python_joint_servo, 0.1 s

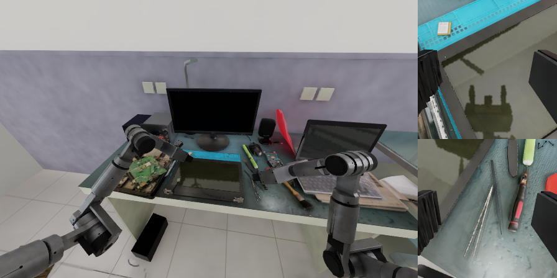R joints 149 -89 -71 -117 7 117 -7, 617 -230 117, 59 22 -78, 34 -94 0, 72. L joints 14 93 -77 -81 -15 92 -9, 742 122 115, 51 -38 -77, -61 -79 -1, 72. Base. Camera 210 1 578, 83 0 -56, 0 -100 0
right.servo_j([2.601, -1.546, -1.231, -2.045, 0.126, 2.043, -0.125])
right.gripper.move(0.072)
left.servo_j([0.242, 1.619, -1.345, -1.421, -0.263, 1.603, -0.165])
left.gripper.move(0.072)
base.move(0.000, 0.000, 0.000)

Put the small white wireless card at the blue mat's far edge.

right.gripper.move(0.071)
base.move(0.010, -0.002, 0.003)
